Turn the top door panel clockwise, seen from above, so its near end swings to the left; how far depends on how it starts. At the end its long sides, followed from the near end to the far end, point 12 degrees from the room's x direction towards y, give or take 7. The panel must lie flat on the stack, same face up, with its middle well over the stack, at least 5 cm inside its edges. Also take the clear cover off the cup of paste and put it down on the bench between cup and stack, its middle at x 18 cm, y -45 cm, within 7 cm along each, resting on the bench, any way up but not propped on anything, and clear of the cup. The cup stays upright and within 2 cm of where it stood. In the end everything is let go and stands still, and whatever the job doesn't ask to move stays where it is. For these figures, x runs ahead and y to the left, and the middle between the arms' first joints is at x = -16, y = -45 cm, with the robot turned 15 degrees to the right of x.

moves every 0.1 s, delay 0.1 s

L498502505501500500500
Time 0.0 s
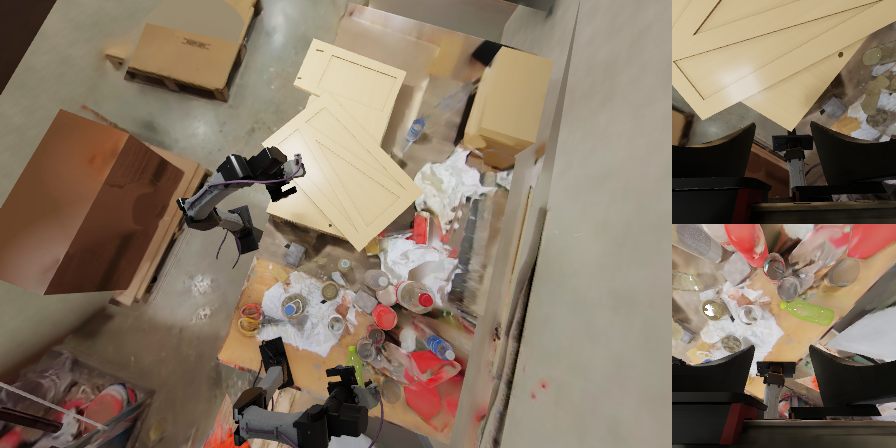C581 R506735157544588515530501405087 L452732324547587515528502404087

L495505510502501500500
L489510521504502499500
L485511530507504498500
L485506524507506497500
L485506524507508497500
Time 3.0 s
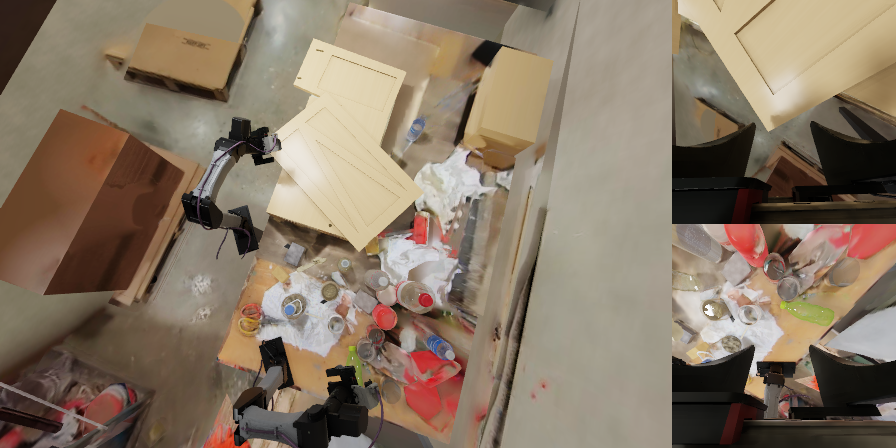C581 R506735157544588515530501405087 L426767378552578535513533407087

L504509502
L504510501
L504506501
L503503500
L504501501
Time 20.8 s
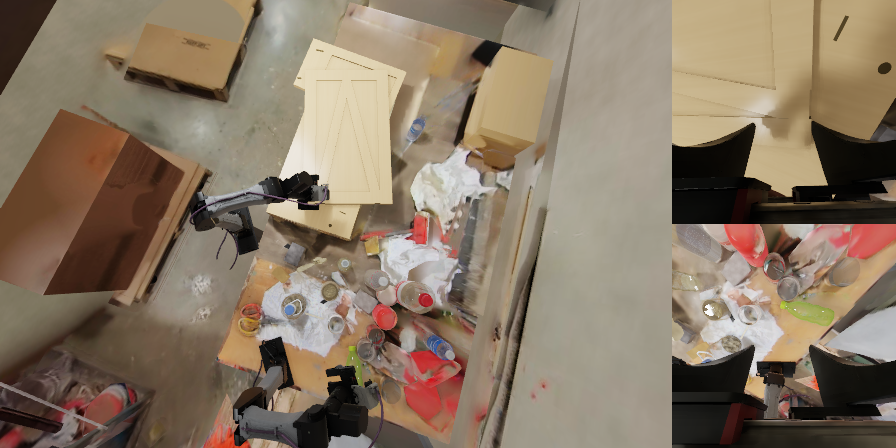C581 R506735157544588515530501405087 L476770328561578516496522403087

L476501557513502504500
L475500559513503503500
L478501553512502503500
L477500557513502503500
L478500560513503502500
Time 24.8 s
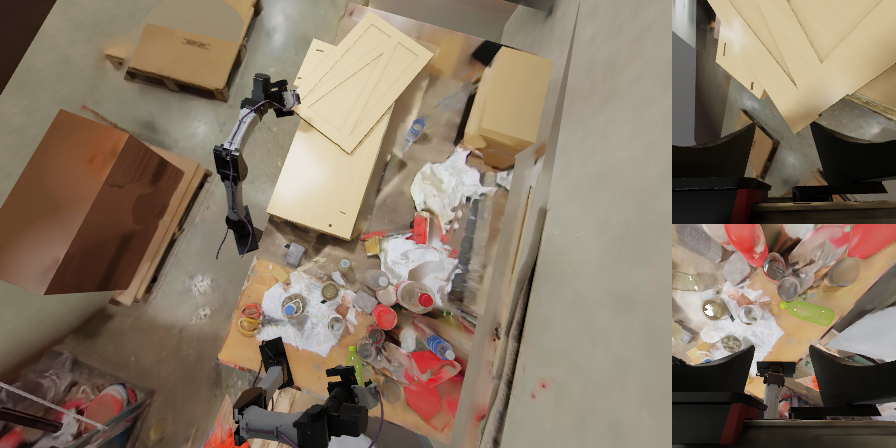C581 R506735157544588515530501405087 L446767443556559559518561422087

L503506541513491509500
L507509528509495507500
L510511521506499505500
L512510517505501504500
L509508510504503503500
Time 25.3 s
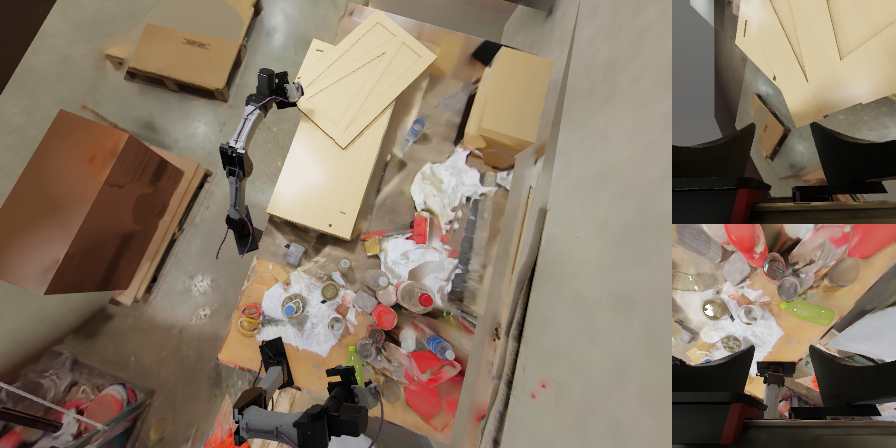C581 R506735157544588515530501405087 L443765452543556571521570432087

L508508504503504502500
L506508500502505501500
L507508498501505500500
L506504496500505500500
L504500494500505499500
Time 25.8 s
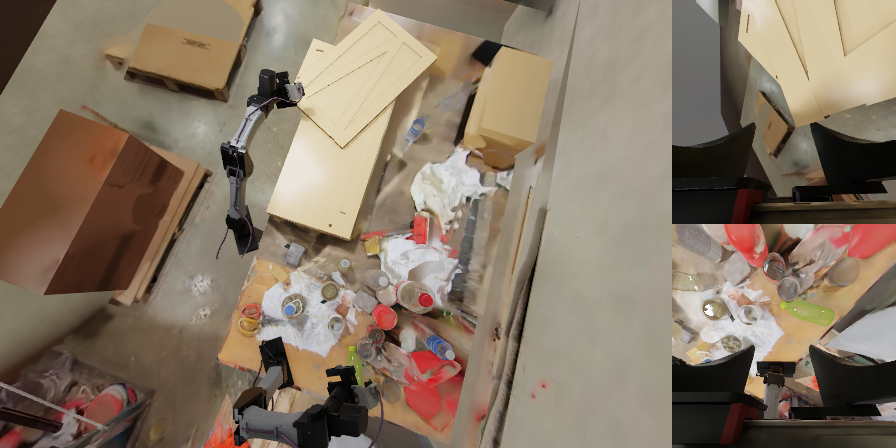C581 R506735157544588515530501405087 L443767453541555573520572434087

L502496492500505499500
L501492492501505499500
L500492494501505499500
L501495496501505499500
L502499498500504500500
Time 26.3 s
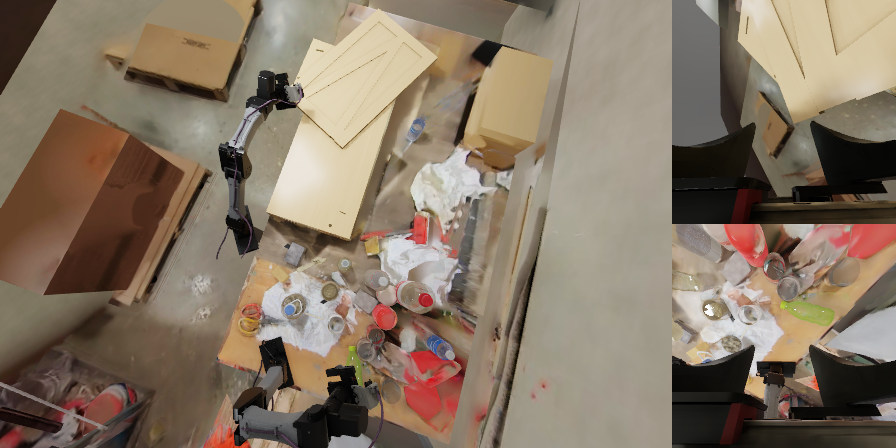C581 R506735157544588515530501405087 L443765451542555572519572434087

L502502499499504500500
L502502499499504500500
L501501500500504500500
L502501500500503499500
L502501500
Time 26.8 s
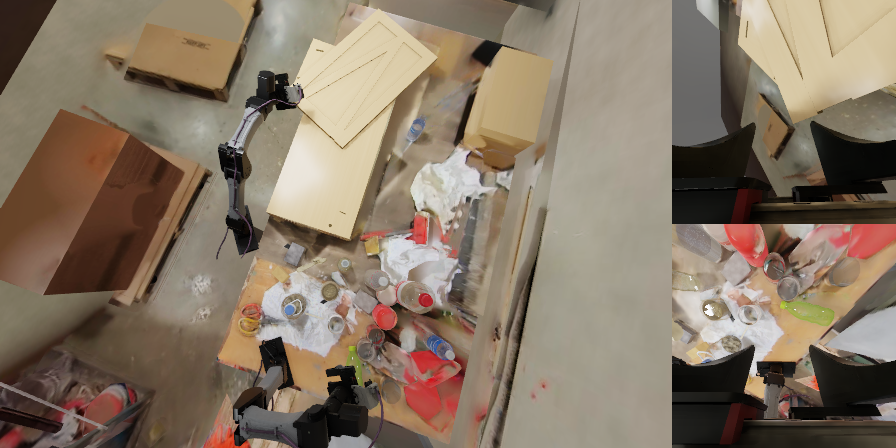C581 R506735157544588515530501405087 L444765450544555571518572433087

L502501500
hold
hold
hold
hold
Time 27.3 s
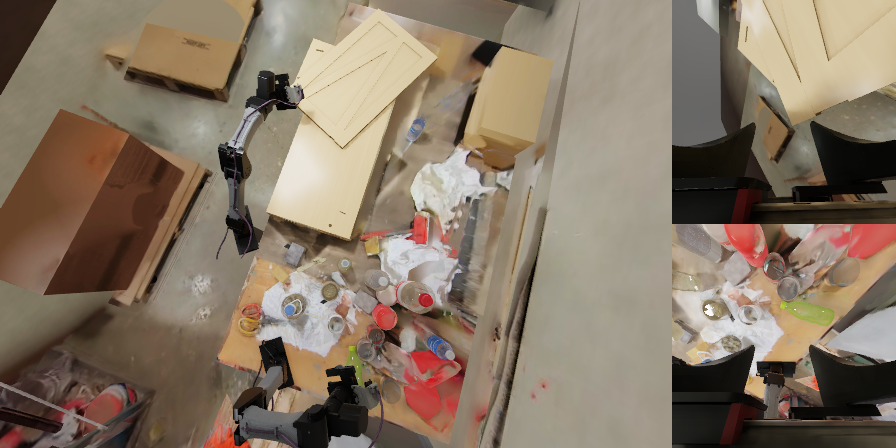C581 R506735157544588515530501405087 L444765450545555570517572433087

hold
R499502505500499500500 L497497497
R497503510500497501500 L495494492
R493508521499494501500 L490486481
R490511530498491502500 L486476472
R491510527498493501500 L486472476
R491508527498493500500 L485468475
R490509529498493500500 L484474472
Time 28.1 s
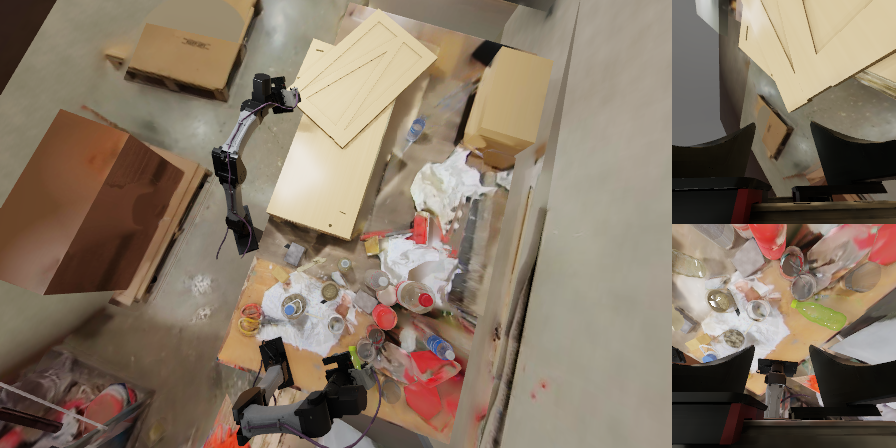C581 R503739166538590519541502409087 L441759442545555570517572433087

R487510534498491500500 L482478468
R490507524499494500500 L486485476
R490508525499494500500 L487486478
R490510529498493500500 L487489477
R487513537498491501500 L486490474
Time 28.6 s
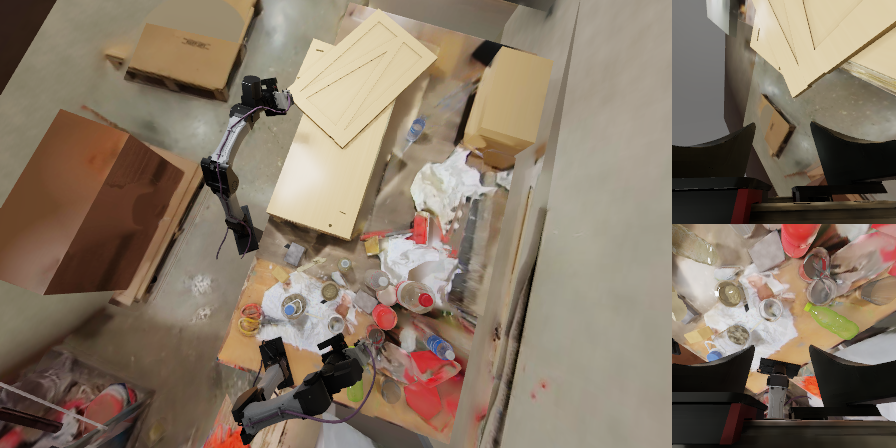C581 R499743180534592522554501416087 L435749431545554571518573434087

R488515538497491501500 L488489479
R489517539497491502500 L491491484
R490519538496491503500 L492497488
R489519538496490503500 L494504492
R489519539496490502500 L495507495
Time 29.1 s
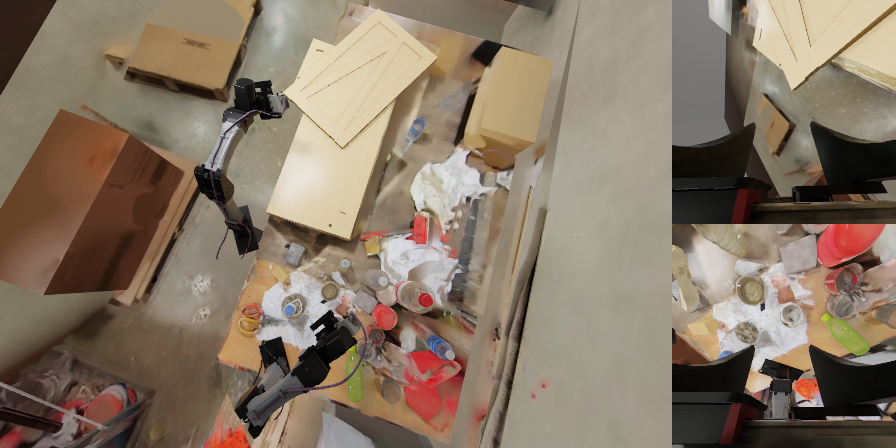C581 R493749196527593525567500426087 L433743425546553572518573434087

R489517540497490502500 L496507496
R490519539498489502500 L496507496
R492521538498488501500 L497505497
R493519535499489501500 L496504497
R493526527499492501500 L497503498
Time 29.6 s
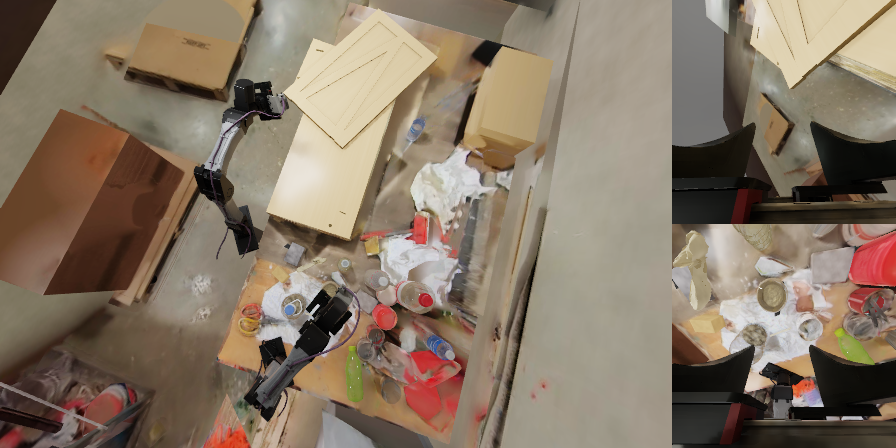C581 R489757210519595524577501436087 L432744425545554571518573434087

R494533522500495500500 L498502498
R494530513499497500500
R493534505497499501500
R496537503
R496533500
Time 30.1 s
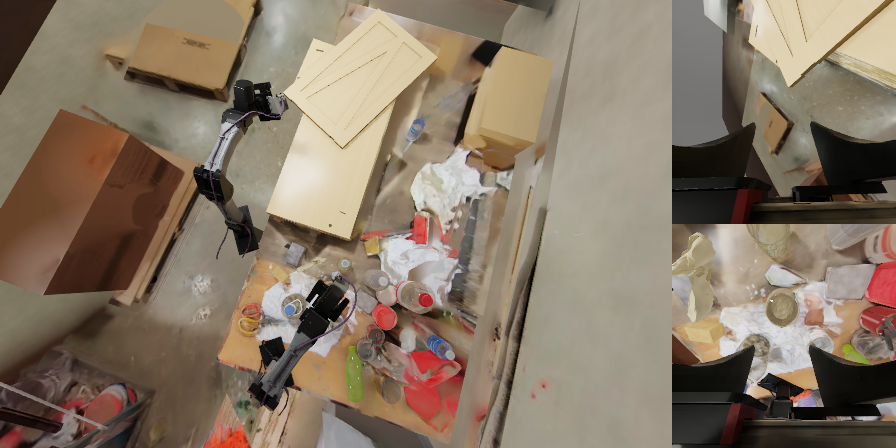C581 R489771217519595526581501441087 L432745425545554571518572433087

R496530499
R497526501
R497524500
R496521499
R497518500
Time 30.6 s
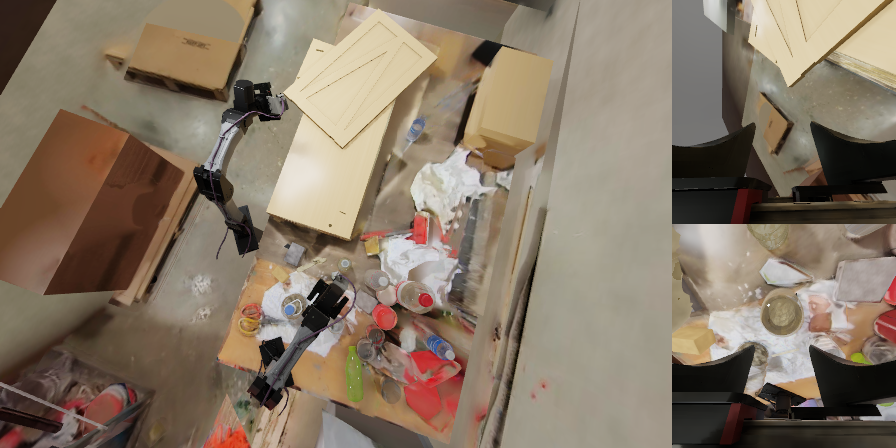C581 R488781217518595525581501441087 L432745424545555571518572433087

R497516500
R497514501
R497511501
R497511501
R497513501
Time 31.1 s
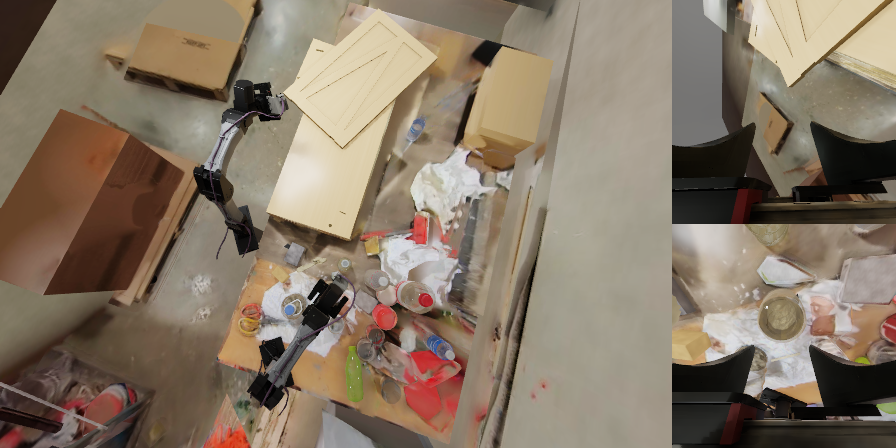C581 R488785217518595526581501441087 L432745424545555571518572433087

R497514501
R497513500
R497510500
R497507501
R498506501
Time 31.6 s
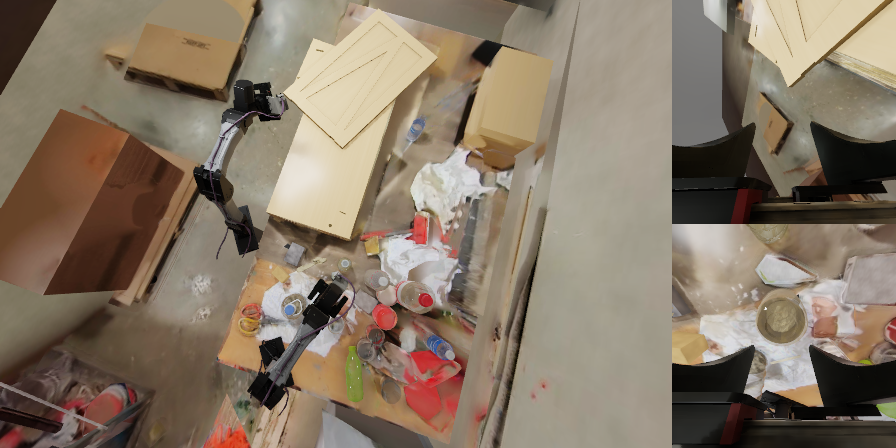C581 R488787217518595526581501441087 L432745424545555571518572433087

R498506501
R498505500
R499503500
hold
hold
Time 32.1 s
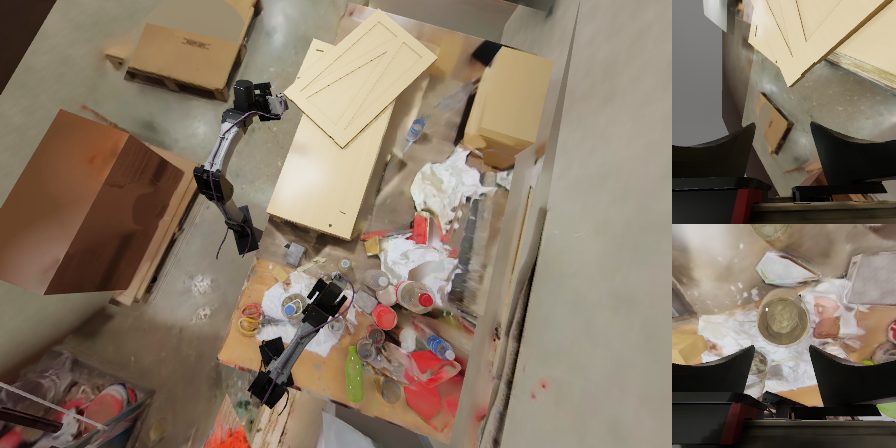C581 R487789217518595525581500441087 L432745424545555571518572433087

hold
hold
R502501502501499500500
R504502505502499499500
R506503507503499498500
R507503507503500498500
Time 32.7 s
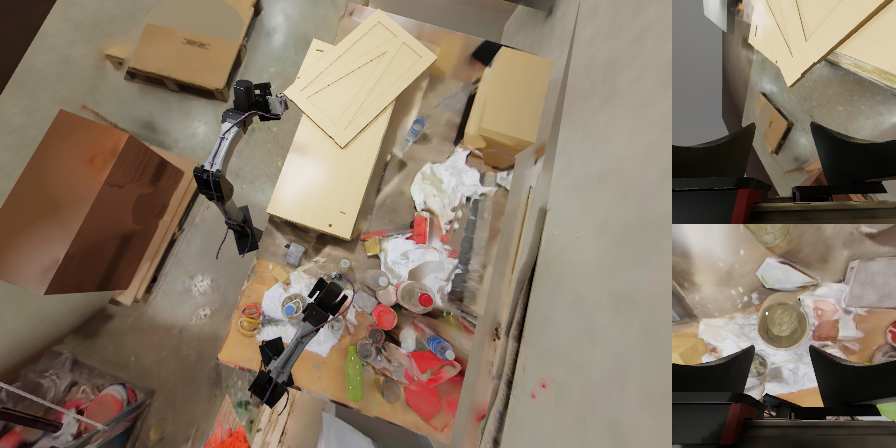C581 R489789218519594526580500441087 L432745424545555571518572433087

R505502504
R504501503502500499500
R505500505503499499500
R506500505503500498500
R504500503
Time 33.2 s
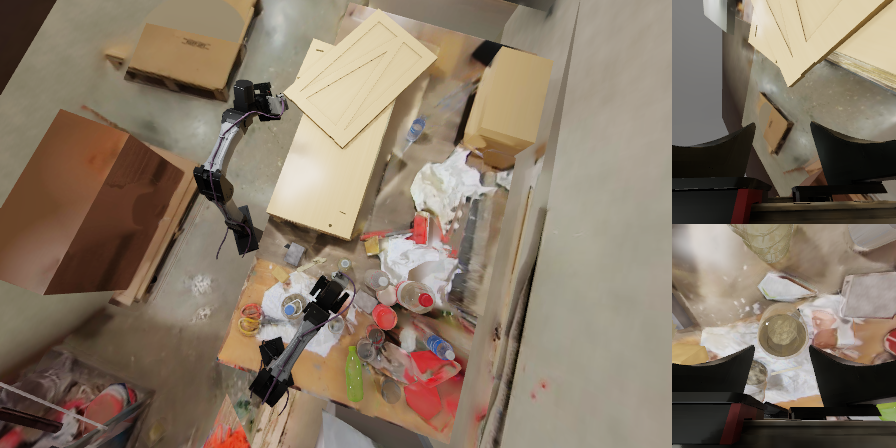C581 R491790221522593530580500441087 L432745424545555571518572433087

R504500503501500500500
R505500504502499499500
R505500504
R503498502
hold
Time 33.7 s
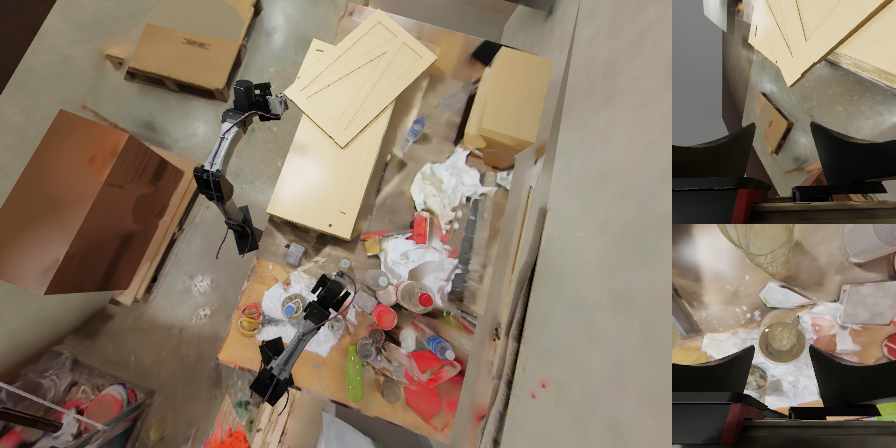C581 R492790223524591532580500441087 L432745424545555571518572433087

hold
hold
hold
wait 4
R500499500500500500492
R500499500500500500492
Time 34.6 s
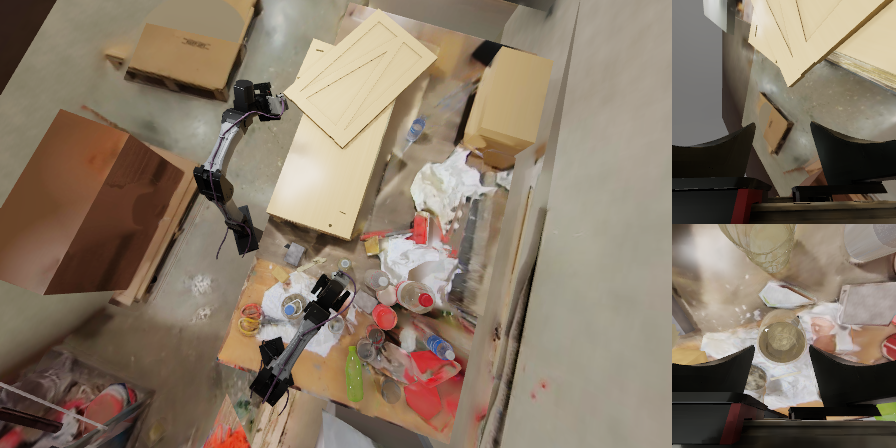C581 R492790223524592532581500441085 L432745424545555571518572433087

R500499500500500500488
R500499500500500500492
R500499500500501500492
R500494500500501500492
R500489501
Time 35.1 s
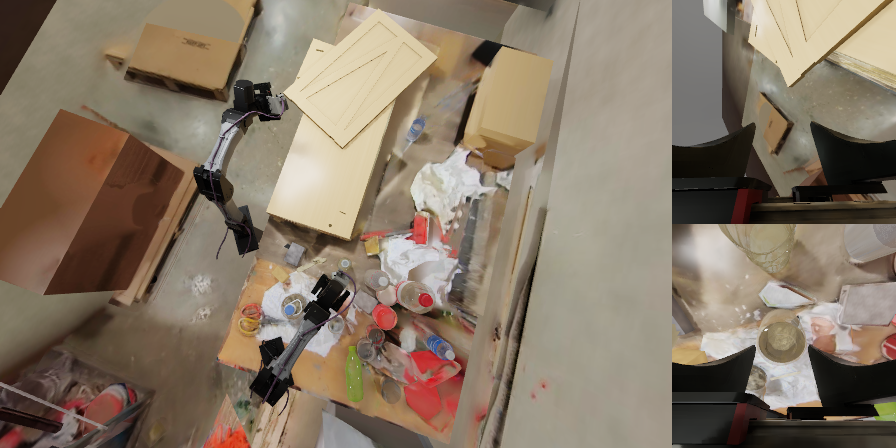C581 R492790223524592532581500441084 L432745424545555571518572433087

R501483501
R501477502
R503469505503500499490
R505462508505500498490
R505458509505500498490
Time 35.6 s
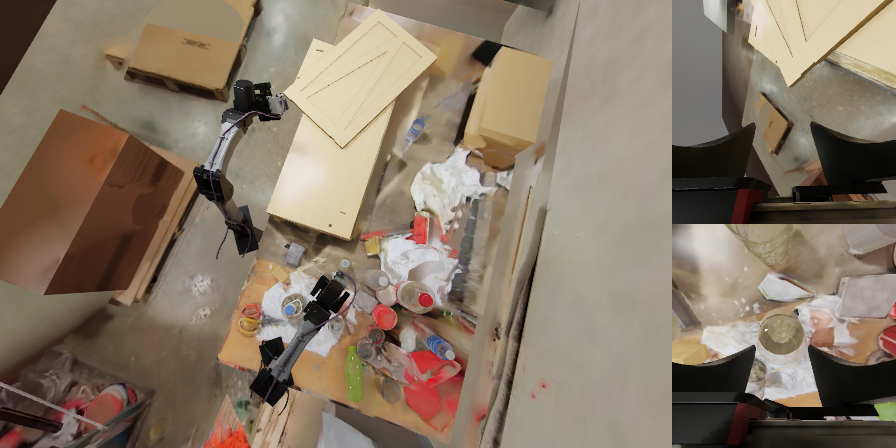C581 R491786221522593528581499441084 L432745424545555571518572433087

R505456508505500497490
R505452508506500497490
R504450507505500497490
R504443507506500497490
R505439507506500497490
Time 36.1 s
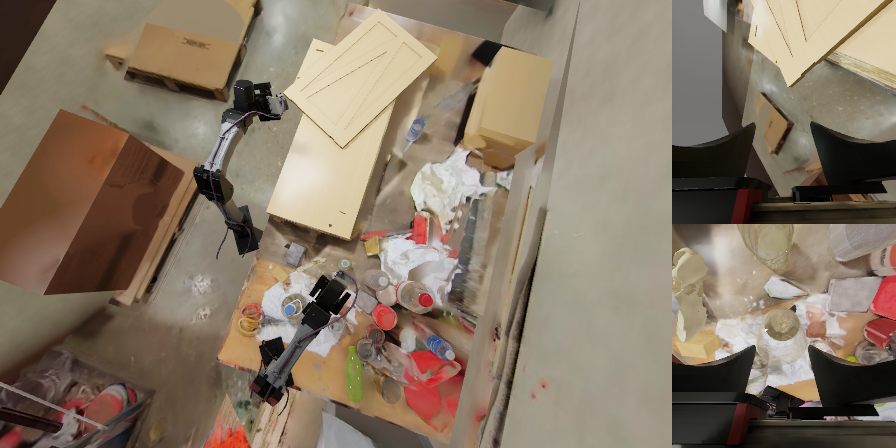C581 R491773222521594528581499441084 L432745424545555571518572433087

R502437513506499497490
R499438519506497497490
R493460532507492497490
R485482541508487498490
R480496541506485499490
